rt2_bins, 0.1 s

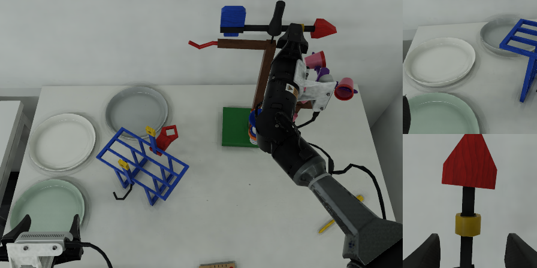R 498 -174 393, 96 -26 -2, -2 -2 -100, 44. L 191 301 208, 93 4 -36, 2 -100 -6, 88. Camera -12 5 912, 50 0 -87, 0 -100 0

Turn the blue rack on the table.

0 126 128 128 128 128 128 125 128 128 128 128 128 128 1
